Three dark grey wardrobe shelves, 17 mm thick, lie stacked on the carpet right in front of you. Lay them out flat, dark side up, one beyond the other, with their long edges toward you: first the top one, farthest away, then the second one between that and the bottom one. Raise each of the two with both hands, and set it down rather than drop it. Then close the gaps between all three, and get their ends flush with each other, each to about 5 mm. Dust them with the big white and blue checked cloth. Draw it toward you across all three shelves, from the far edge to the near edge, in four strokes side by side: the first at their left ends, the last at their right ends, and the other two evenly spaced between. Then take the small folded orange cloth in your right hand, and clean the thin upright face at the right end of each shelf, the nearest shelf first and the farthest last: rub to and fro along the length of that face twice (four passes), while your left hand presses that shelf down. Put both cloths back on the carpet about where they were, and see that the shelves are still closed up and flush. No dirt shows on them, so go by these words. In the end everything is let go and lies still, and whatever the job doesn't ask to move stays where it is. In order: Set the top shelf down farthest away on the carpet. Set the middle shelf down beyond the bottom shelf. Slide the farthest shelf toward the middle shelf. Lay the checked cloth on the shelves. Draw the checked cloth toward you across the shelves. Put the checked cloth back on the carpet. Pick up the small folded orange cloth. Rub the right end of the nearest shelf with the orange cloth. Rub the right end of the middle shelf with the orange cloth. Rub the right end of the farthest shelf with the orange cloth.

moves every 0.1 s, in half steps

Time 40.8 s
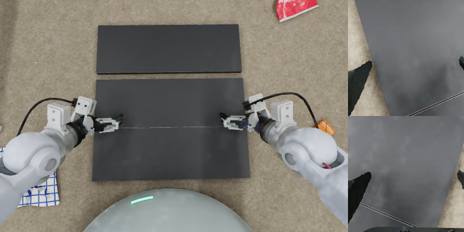C580 R555681289469583547593515534101e613565189 L455681286528583549595485472102e396568186

R517456534 L479454534
R510462561 L486460561
R508472579 L487476573
R507482577 L487486569
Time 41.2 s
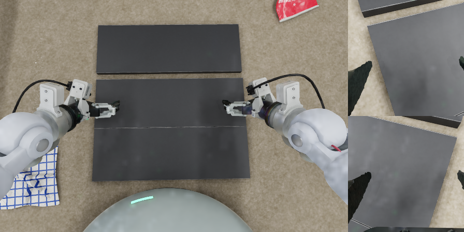C580 R556674297470583547593515534101e614564194 L454674295528582549595484471102e395567190

R507486575 L483490569
R507488575 L483490573
R507486577 L483490573
R507486577 L481492569
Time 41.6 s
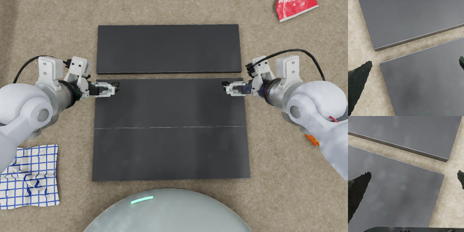C580 R556671313470583547593515534101e609565204 L454671311528582549595484472102e400567201

R507488571 L482494563
R508490563e485490553 L480494556e515486552
R509494549e492488545 L482498542e508484543
R510494539 L482498536
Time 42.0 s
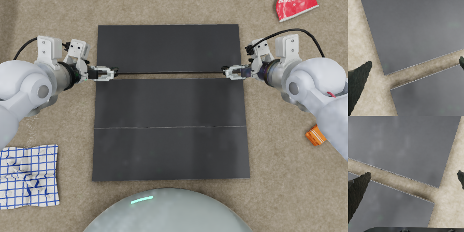C580 R556670324470583547593515534101e606565213 L453669321528582549595485472102e403565210

R507494533 L487498529
R507496529 L487498527
R508496525 L486500521
R508496521 L486500517
